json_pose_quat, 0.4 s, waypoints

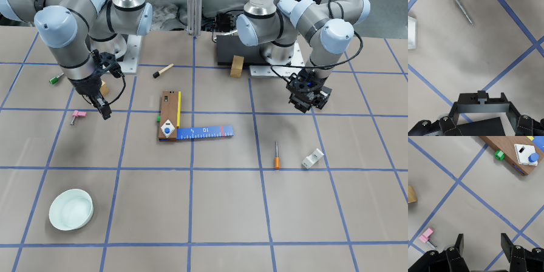R 420 -286 152, 0 0 -100, 76 65 0, 59. L 331 387 99, -6 9 -99, -69 -73 -2, 70. Camera 891 -2 803, -51 5 -86, 1 100 5
{"right": {"position": [0.420, -0.286, 0.152], "rotation": [0.002, -0.420, -0.908, 0.000], "gripper": 0.059}, "left": {"position": [0.331, 0.387, 0.099], "rotation": [0.031, -0.928, 0.368, 0.046], "gripper": 0.070}}

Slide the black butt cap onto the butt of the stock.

{"left": {"position": [0.364, 0.241, 0.103], "rotation": [0.012, -0.967, 0.253, 0.030], "gripper": 0.030}}
